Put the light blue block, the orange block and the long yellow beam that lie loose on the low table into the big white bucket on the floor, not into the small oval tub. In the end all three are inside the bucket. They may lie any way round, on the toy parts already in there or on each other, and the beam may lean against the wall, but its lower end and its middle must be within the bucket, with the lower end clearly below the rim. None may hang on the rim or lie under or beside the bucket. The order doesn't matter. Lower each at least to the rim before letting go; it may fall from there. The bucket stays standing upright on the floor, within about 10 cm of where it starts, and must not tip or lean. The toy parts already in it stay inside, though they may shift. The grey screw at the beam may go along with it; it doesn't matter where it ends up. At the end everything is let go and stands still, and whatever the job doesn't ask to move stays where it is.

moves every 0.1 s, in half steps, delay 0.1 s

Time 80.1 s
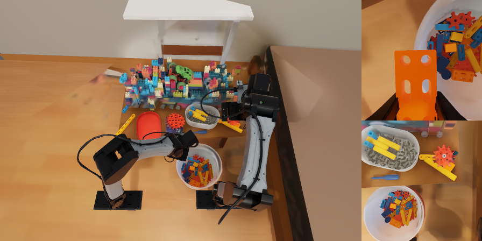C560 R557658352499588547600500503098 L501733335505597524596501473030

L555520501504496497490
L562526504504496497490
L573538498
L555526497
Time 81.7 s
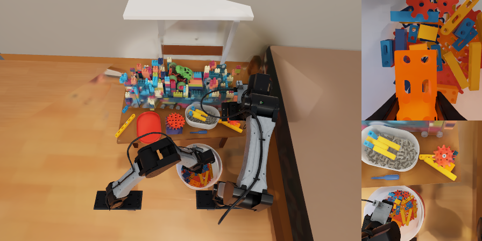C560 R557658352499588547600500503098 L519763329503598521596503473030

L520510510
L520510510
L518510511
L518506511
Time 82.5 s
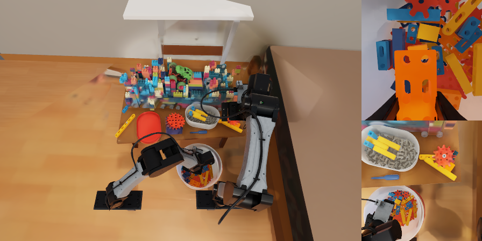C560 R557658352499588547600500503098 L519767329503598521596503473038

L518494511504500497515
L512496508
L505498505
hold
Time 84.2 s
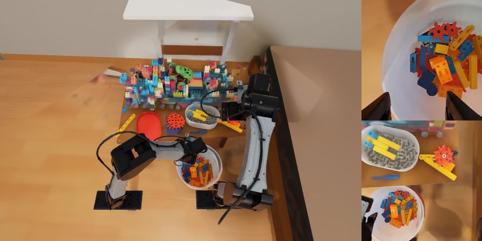C560 R557658352499588547600500503098 L506739339509594532596500473048

L411438546515510495500
L420448538513510495500
L443466523508510498500
L445468523507510496500
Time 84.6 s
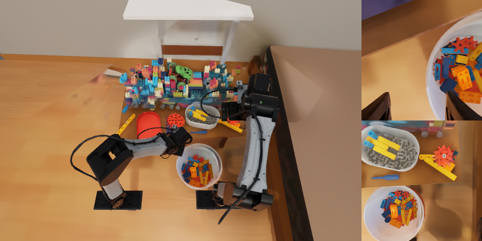C560 R557658352499588547600500503098 L494730346511592539596500472048

L438468525509510496500
L423462532511508494500
L447468521507510495500
L449472518507512495500
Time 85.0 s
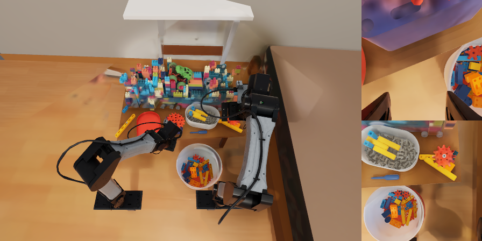C560 R557658352499588547600500503098 L484725352512589544596501472048

L441476520507512493500
L426470527509510492500
L450474516507510493500
L454476515509514492500
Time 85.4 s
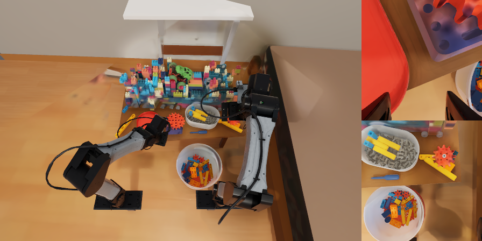C560 R557658352499588547600500503098 L475721357513587547596501471048

L445480519509514492500
L428474526511512492500
L454480513507512493500
L458480512509516492500
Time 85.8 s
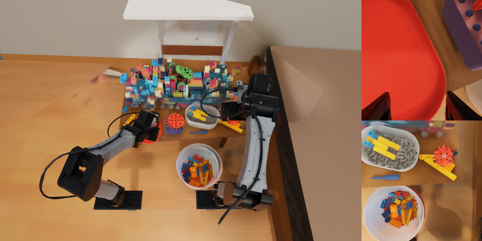C560 R557658352499588547600500503098 L464717363516585551596500471048

L451482518509516492500
L432476528513512491500
L456480517511514492500
L461478520513516491500
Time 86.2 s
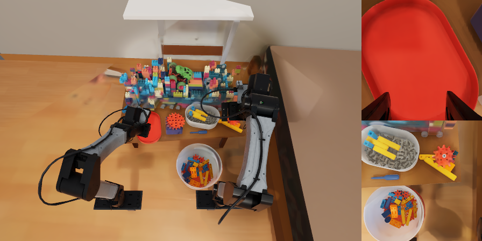C560 R557658352499588547600500503098 L455716367517584552595499470048

L454474527514516489500
L438470537516514489500
L463474528513514491500
L466474535515516491500
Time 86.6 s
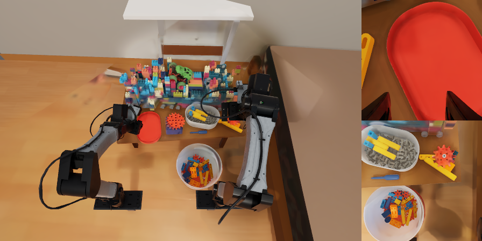C560 R557658352499588547600500503098 L444715371520581555595497469048

L457474541516516491500
L439474551518512490500
L462476536515514493500
L464478536515514491500
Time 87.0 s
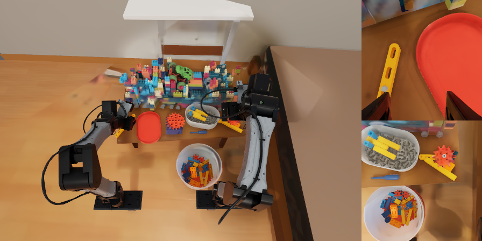C560 R557658352499588547600500503098 L435714377523578558595496468048

L456480543516514491500
L437484551518512490500
L458484537517512493500
L464488536517514493500
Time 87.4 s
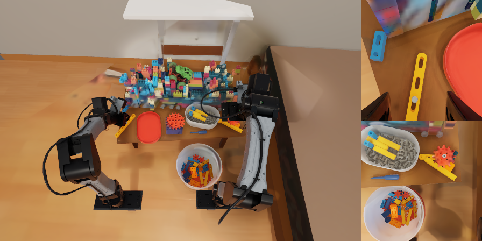C560 R557658352499588547600500503098 L425715384526576560594495467048

L465492540517514493500
L458498543515512493500
L464498536515510493500
L479488527515510495500
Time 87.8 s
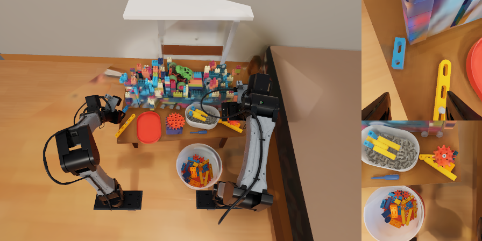C560 R557658352499588547600500503098 L419718389528574562593494464048

L486488521513510495500
L488492521511508496500
L485496519509506496500
L487498517509506496500
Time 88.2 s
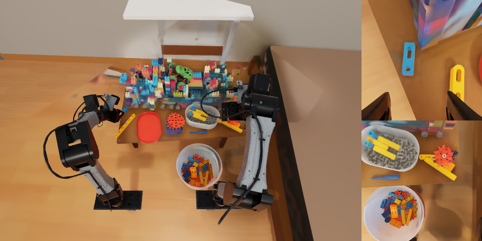C560 R557658352499588547600500503098 L418720392530572562593494463048

L487494515509506496500
L487492517509506496500
L487492517509506496500
L489492514511506496500
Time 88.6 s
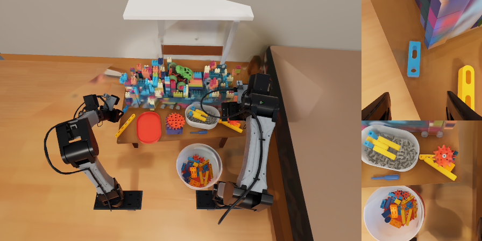C560 R557658352499588547600500503098 L416722393530573562593494463048

L490488510511506496500
L493486507509506496500
L495484505509504496500
L495482505509504496500
